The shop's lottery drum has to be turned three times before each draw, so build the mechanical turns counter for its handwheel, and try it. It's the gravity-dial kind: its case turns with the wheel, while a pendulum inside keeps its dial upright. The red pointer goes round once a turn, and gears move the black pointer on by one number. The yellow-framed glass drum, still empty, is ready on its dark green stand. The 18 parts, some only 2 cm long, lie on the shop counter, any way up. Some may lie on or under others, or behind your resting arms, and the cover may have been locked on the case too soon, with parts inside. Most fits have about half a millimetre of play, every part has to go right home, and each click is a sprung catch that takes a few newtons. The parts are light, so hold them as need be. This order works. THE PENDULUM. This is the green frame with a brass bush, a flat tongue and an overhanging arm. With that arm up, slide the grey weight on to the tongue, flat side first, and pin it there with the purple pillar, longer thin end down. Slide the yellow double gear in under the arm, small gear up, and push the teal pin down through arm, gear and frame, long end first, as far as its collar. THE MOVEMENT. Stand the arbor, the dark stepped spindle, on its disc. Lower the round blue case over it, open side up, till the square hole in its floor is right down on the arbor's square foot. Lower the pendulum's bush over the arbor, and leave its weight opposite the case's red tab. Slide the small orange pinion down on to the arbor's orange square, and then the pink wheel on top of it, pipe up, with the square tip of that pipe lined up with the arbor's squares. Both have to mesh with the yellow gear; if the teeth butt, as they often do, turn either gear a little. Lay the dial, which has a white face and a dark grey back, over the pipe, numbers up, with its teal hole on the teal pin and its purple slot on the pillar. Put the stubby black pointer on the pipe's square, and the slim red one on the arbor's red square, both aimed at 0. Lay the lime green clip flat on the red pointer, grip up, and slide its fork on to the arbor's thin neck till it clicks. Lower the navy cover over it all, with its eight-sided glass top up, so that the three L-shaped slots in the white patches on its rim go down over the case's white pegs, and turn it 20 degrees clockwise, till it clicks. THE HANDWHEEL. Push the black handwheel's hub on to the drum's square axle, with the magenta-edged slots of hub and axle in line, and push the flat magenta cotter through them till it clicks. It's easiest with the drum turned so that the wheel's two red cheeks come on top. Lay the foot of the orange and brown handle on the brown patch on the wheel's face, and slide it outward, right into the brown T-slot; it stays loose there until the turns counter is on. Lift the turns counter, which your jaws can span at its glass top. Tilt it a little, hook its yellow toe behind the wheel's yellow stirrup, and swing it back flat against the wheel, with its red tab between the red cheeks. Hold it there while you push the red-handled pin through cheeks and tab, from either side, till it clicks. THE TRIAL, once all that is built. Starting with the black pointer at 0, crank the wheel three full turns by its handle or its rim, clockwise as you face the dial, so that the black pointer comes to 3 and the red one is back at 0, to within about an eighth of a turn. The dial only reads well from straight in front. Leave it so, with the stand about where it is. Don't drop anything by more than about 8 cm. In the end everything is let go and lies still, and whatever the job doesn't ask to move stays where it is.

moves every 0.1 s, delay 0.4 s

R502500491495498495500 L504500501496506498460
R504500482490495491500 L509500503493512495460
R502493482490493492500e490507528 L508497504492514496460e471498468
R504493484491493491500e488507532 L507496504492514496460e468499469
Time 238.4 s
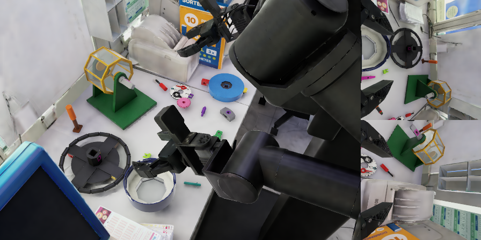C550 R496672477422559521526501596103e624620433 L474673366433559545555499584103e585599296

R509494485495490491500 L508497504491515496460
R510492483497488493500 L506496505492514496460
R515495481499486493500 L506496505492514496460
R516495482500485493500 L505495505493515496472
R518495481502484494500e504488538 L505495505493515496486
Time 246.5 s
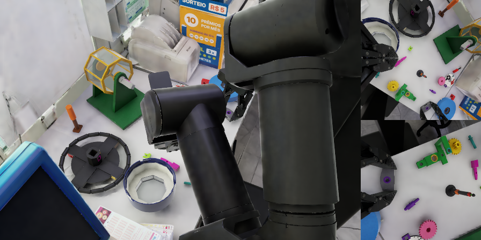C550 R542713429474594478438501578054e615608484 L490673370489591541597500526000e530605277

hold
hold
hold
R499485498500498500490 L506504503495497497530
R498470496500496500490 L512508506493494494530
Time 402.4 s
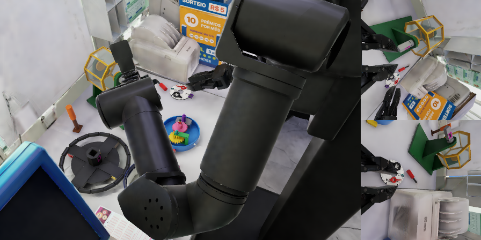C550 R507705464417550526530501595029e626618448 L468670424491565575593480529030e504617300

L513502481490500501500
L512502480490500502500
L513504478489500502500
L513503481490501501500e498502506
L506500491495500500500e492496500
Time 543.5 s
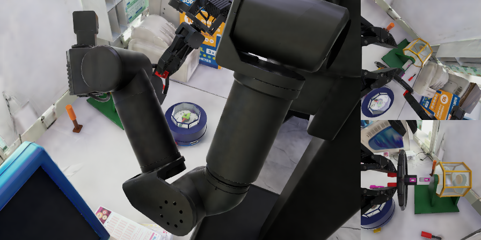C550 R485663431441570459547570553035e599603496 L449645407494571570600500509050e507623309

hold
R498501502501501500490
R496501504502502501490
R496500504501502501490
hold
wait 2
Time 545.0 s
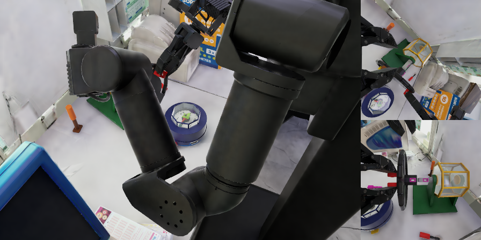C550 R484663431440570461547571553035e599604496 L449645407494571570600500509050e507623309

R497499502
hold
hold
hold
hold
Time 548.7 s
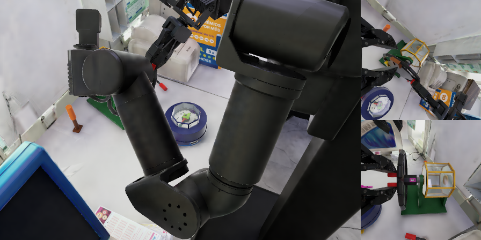C550 R475663440440570461546570554035e593604496 L449642407492568573600507504039e509623307

R498498499506504499500 L507496497503510514500
R498497497512507499500 L507498497502510514500
R495494493514508500500 L509501495501510513500
R495494492515508500500 L508502495500510513500
R494493491515507500500 L508505495499510513500
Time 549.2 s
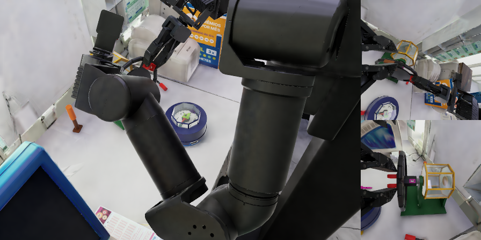C550 R474662440439570463547569555041e592605496 L452636408490558581593534488027e518621298

R494492490514506500500 L509506496499510514500
R493493489514506501500 L510509495497510514500
R492494490515505501500 L511511494496510514500
R492495490516505501500 L512513493496511513500
R492495490517504501500e480517470 L513516492495512513500
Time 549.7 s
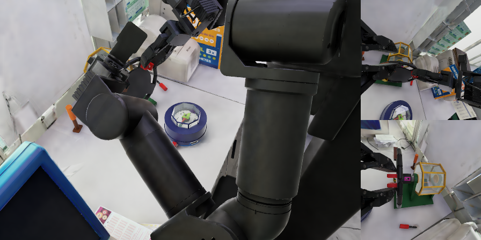C550 R473661439437577490555554564040e588614488 L456635407491554584580555474027e520618291

R492496490516503501500 L512519491494511513500
R492497491516504501500 L513521490493511512500
R492498491517503501500 L514525488492512511500
R492498491517502502500e488511469 L514527486492512511500
R492498491517501502500e496512463 L514530485492511510500
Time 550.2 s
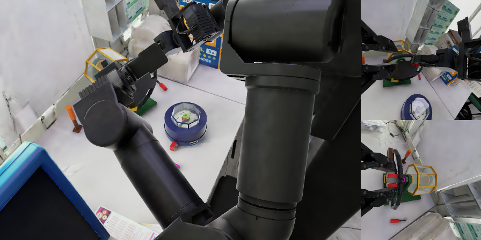C550 R469658435436574520562534571040e578623475 L461639405493556582555571457027e519612285

R494499492517502501500 L515532484491511510500
R497502495510501500500 L510520490494507506500
R501496495505501499500 L510519490494507505500
R503489494506500499500e509506472 L513527487492510509500
R504494492503500499500 L510519490494507505500
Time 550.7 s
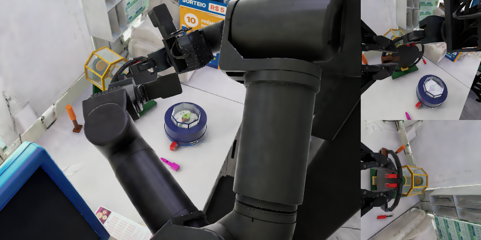C550 R465656431435560546565512575040e571629459 L468653398495567574525573436027e516606280

R505492489500498497495 L511518491494507504500
R504483489499495496495 L511525488491511508500
R497479488498491495500 L514527489489513508500
R492483490498488493500 L513525490489512507500
R486483492498486493500 L512523492489512507500
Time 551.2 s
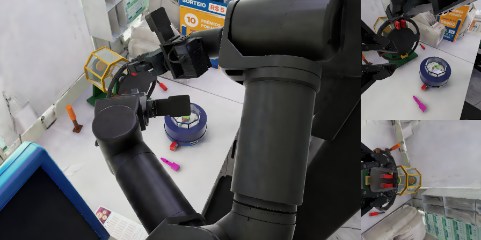C550 R464651430435554554565504575040e572631448 L473663393497575567508567426027e515604279

R484482493498485492500 L512524492488512506500
R490488497499491496500 L512522494488512506500
R497495499 L511520495488512506500
R502502497 L512519497488513505500
R503503496 L511519498488513505500
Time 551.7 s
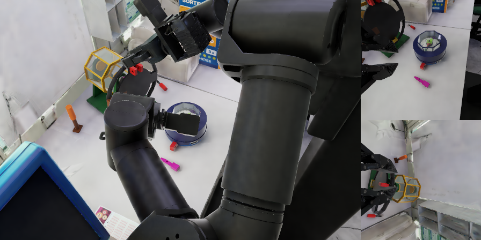C550 R460642424432563537548500588036e568631445 L479677386498587550482549415027e511604281

R503503496 L510519498488512505500
R502503497 L511519498488512505500
R501502499 L511519498488512505500
L511518499490511504500
L508511501494507502500
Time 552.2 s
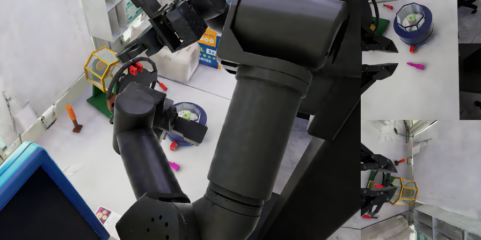C550 R458640425432565534545500589036e565631443 L484688382498595530461527412027e507610288

L504510501496504501500
L502511500497503501500
L503511500498502501500
L503509500498502500500
L504508500
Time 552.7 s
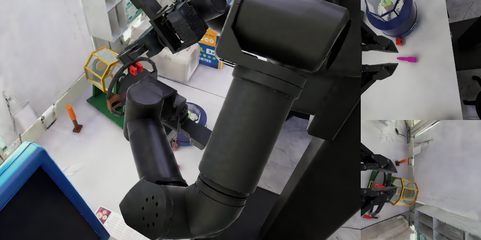C550 R458640424432565534544500590036e565631443 L489697380494599512444506417027e504616298

L502507500499502500500
L502507499498502501500
L502507500
L503505501
L502502500
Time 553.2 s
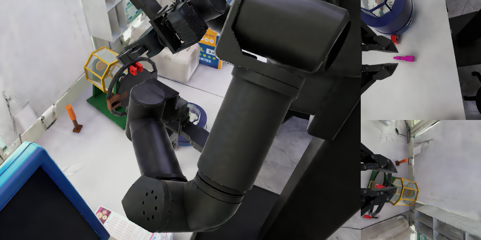C550 R458640424432565534544500590036e565631443 L490702380493599508441502419027e504618301

hold
hold
hold
hold
hold
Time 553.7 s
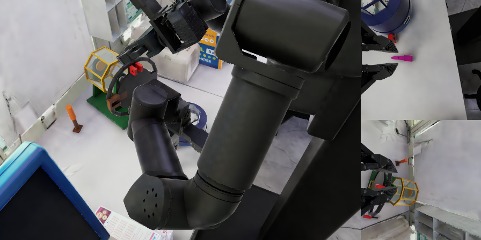C550 R458640424432565534544500590036e565631443 L490704380493600506440500420027e505619302

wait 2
L500504500
L500506500
L500507501
L500505501500501500500
L500505501
L499506502
L500507502
L500505502
L500505501
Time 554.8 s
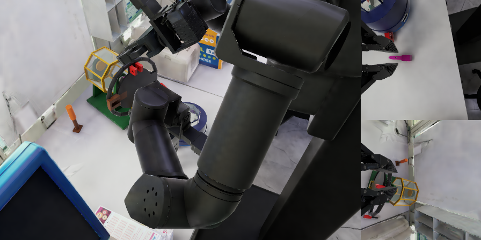C550 R458640424432565534544500590036e565631443 L490707380493600506439500421027e505619303

L499506502
L499507502
L500505502
L500502501500500500479
L500500501500500500479
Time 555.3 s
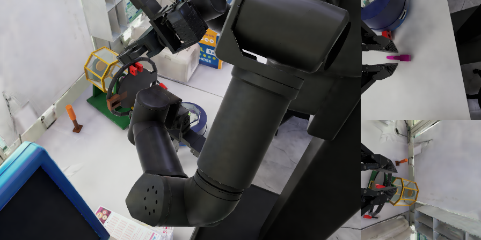C550 R458640424432565534544500590036e565631443 L490710380493600506439500421027e505620304

L500500501500500500486
L500500502500500500495
L500500502500500500495
L500500501500500500495
hold
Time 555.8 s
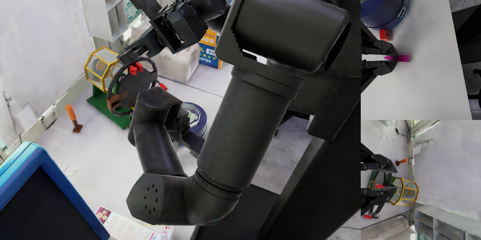C550 R458640424432565534544500590036e565631443 L490712380493600506439500421012e505620304

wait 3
R494497490500495499500 L498485500500498499490
R487493481500489498500 L497470500501497499490
R485490484500490499500 L493471501502498501490
R483489485499489499500 L490479500504494499490
R480489479499486498500 L487482501506489496490
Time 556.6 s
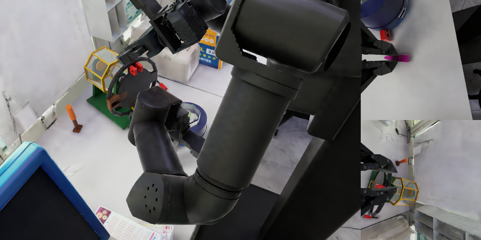C550 R458641423432566532543500590036e564630443 L490711380494600505439500420012e505620304

R478487482500486498500 L481484500507486496490
R480488483501485497500e464480521 L481487501507485496490
R482490488501485495500e464477522 L481489500507484495490
R483492496502486494500 L481490501507484495490
R483492505501488492500 L480491500507484495490
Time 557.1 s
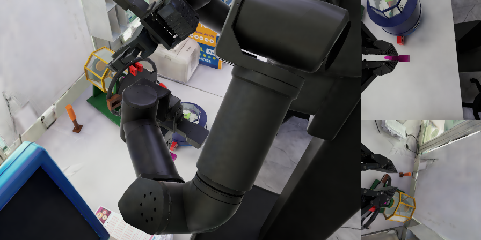C550 R451638412430570515521499598036e554626446 L486699382497599512450509414012e504617299

R484492510500490490500e466465527 L482490501508484495490
R483488523498492490491e468457537 L481490500508484495490
R484486534498493489491 L482490501508485494490
R488488525499498494493 L482490502507485494490
R491492511 L482490503508484495490
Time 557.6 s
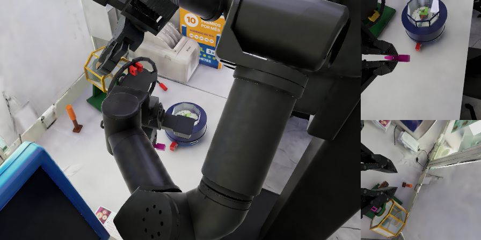C550 R445637407439580496493499600036e538615455 L477693384501596526478526406012e505614294

R498498500e498487516 L483489504508484495490
R499498500e498484520 L484489503508485494490
R498497504 L483487506509485494490
R499497500 L483488506509485495490
R499498498e499487513 L484487507510485495490
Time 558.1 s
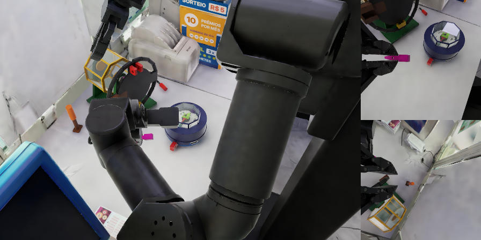C550 R441633415450586490486503599027e528602465 L469687386501592540505540408012e507612291

Re499483518 L484487507510486494490
R499499504 L484486508510486494490
L483485508510486494490e513509506
Re499484515 L485485510511487493490
Re499481517 L484485510512487493490
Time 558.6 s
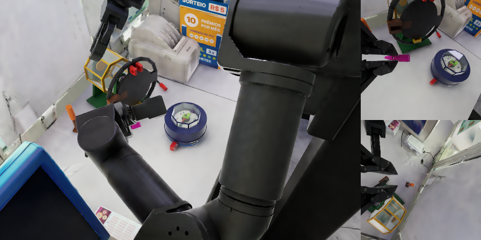C550 R441633415450586489486504599027e528597471 L459680390497583556536553423012e512613289

R499500504 L483484510512487494490
L484483511512487494490
L485483512513489493490
Re499484512 L485482513514490493490
Re499482513 L482481513514490494490
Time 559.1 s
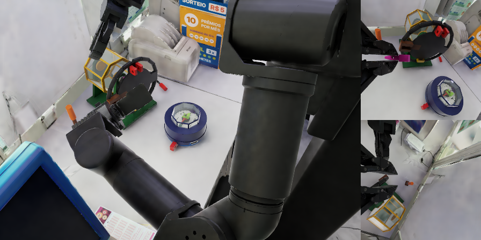C550 R440632415450586490486503599027e527592476 L451672395491570571559561447012e517618292

R499499504 L483480514514491494490
L483480515515492493490
L483479516516493493490
L484479515515494495490
Re499488507 L486482513513495496490
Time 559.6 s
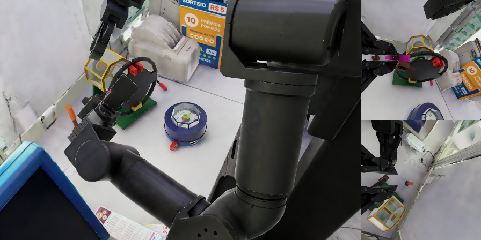C550 R440633415450586490486503599027e527589478 L444663401485555582573562472012e521622297

Re499487507 L489486510510496496490
R500499502 L493492505505498498490
L494492504505498499490
L494492505506498499490
L494493505505498498490
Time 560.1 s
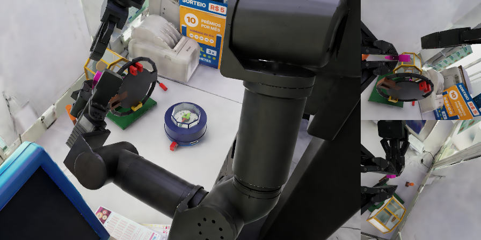C550 R441633415450586490486504599027e527586480 L437653410480532593582557498012e521626306

L494493504504498498490
Re499491504 L495493504504499499490
Re499491504 L495494504504499499490
L495494504504498499490
L497495503503499499490
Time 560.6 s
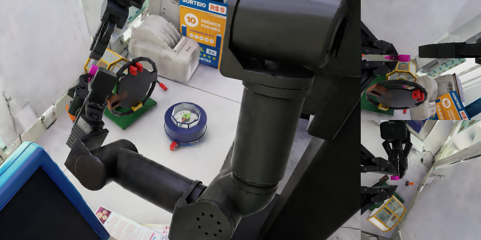C550 R441633415450586490486503599027e527585481 L434650412478524595584554506012e521627309

L499498501
hold
hold
hold
hold
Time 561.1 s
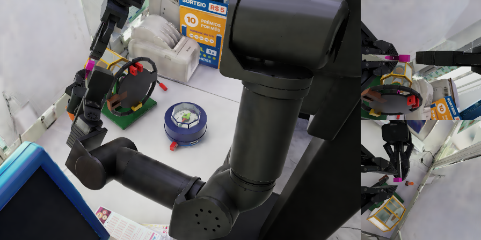C550 R441633415450586490486503599027e526583482 L433647414477519595585552510012e520628311

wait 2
R498503500
R497506499
R496507500
R498506498
R498506499
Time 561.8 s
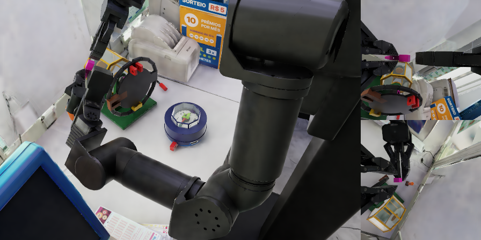C550 R441633415450586490486504599027e526583482 L432647414477519595585552510012e520628311

R497507498
R497508498
R499507498
R498507498
R497507498
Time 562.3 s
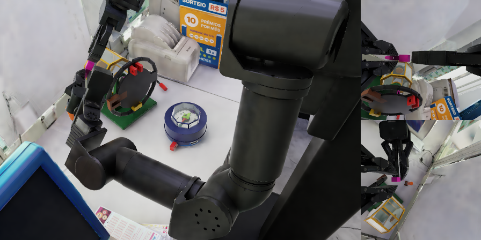C550 R439635415449586490486504599027e526583481 L432647414477519596585552510012e520628311

R497508498e498498499
R498507498e499497501
R497505500
R496505500
R496506499
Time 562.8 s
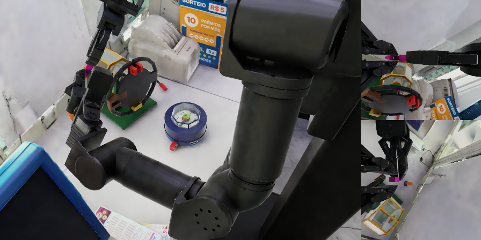C550 R437638415450586490486504599027e525584480 L432647414477519596585552510012e520628311

R497505499
R499503499500500501480
R500502499500500501480
R502502499500500500486
R501502500500500499494
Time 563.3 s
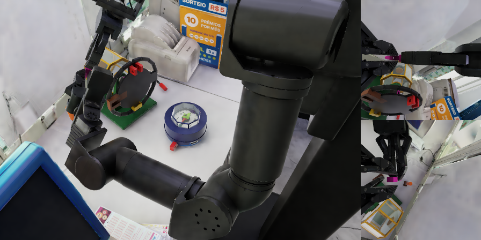C550 R436641415450586490486504599027e525583479 L432647414477519596585552510012e520628311

R501502500500500499494
R501501500500500500494
hold
hold
hold
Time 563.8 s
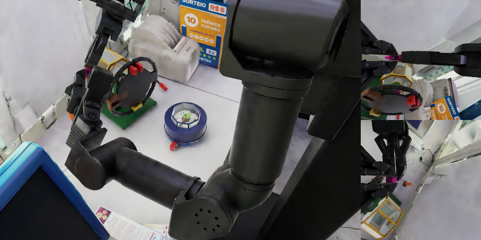C550 R436641414449585490486504599014e525584479 L433647414477519596585552510012e520628311

hold
L500499500500499500514
L500499500500499500512
L500499500500500500509
hold
L500502500
L500502500
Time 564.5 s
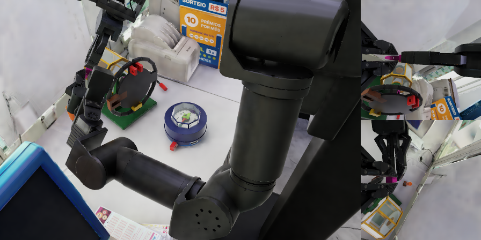C550 R436641414449585490486504599014e525584479 L433647414477519595585552510013e520628311

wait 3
L503499489
L505496478
L514496472
L523498472
L519501481
R504501505498506496490 L514508487498500497500
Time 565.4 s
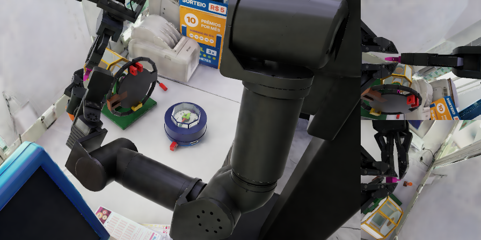C550 R436641414449585490486504599014e525584479 L433647413477519595585551510022e521628311

R508501511497513491490 L513511490496500495500
R509502514496516490490 L501518493492501491500
R509502512496515491490 L489522497490501488500
R510504512495515490490e501497504 L480521501490501488500
R510504513495516490490e501494506 L478522502489501488500
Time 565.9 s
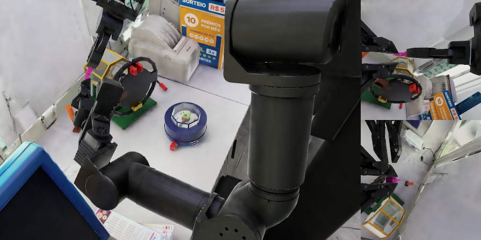C550 R437641416452587491492506600014e525584479 L441647402477521595586550510022e528626302

R509502517498515491490 L476521503489501488500
R510502514497515490490 L476519503490501488500
R510502513496516490490 L476520503490501488500
R510503513496515490490e502490508 L475520503489501489500
R510503513495515490490e501486510 L475520503489501488500
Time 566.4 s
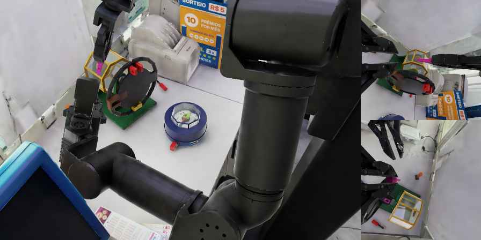C550 R443642423467594496522512597014e526584481 L435661400486544589596528501022e519624303

R508501518498516491490 L475519504490501488500
R509504516498514492490 L483508505495501494500
R510506512496512492490 L492497505
R510513511497509494490e504491509 L498498502
R508518510499506496490e504489510
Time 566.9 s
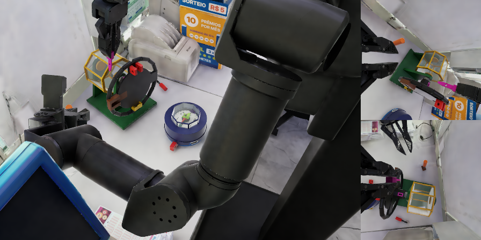C550 R448642429484599495551512585014e527581483 L424675399501563578600503496022e502621311

R507519512502502498490
R506518508
R506517506
R505511502
R504509501e501493504
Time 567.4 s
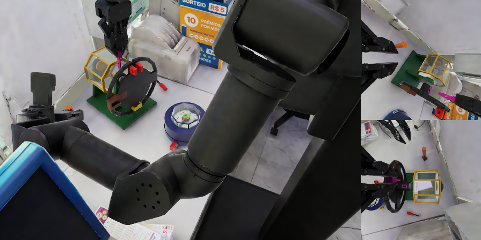C550 R452647435493600493565509575014e529579486 L421675400504564576600500495022e496620315

R503509501e500491504
R503508506
R503507503
R502508502
R503509502
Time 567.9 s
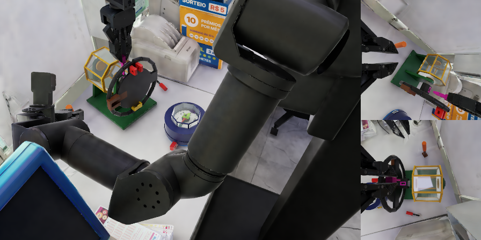C550 R454653436494600493565509575014e530580488 L421675401504564576600500495022e496620315

R503508502
R502506501
R502503500
R501503500e500496501
R501502500
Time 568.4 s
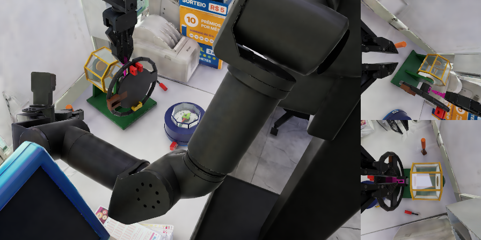C550 R455656438493600494565509575014e531579488 L421675401504564576600500495022e496620315

hold
hold
hold
R500501501501501501490
R500501501502501501490
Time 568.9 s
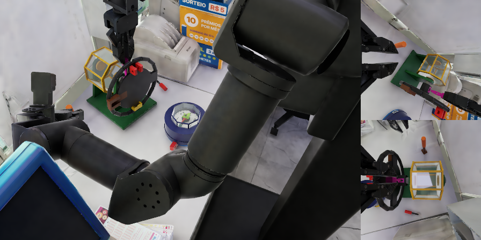C550 R455657438494600494565509575014e531578489 L421675401504564576600500495022e496620315

R501503499
R499506500
R499505499
R500506499
R500508498
R501507499
